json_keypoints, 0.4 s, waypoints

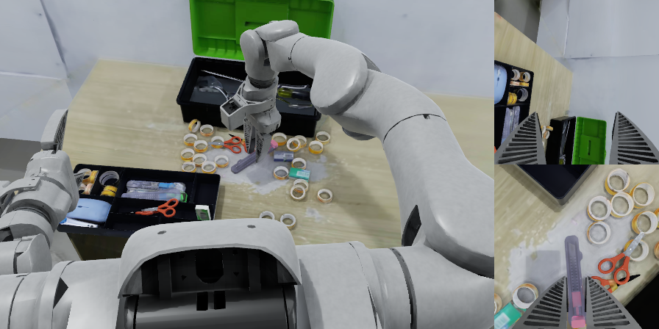R 627 -95 20, 2 4 -100, 86 50 4, 28. L 440 266 277, 93 3 -36, 36 2 93, 119. Camera -169 -13 903, 65 -5 -76, -8 -100 0
{"right": {"points": [624.7, -99.4, 139.9, 606.7, -107.2, 19.2, 648.0, -83.1, 20.9]}, "left": {"points": [328.3, 262.5, 319.9, 465.1, 267.6, 342.2, 415.7, 264.7, 212.4]}}

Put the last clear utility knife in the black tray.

{"right": {"points": [626.5, -100.2, 142.6, 613.3, -105.0, 21.9, 646.5, -86.0, 23.6]}}
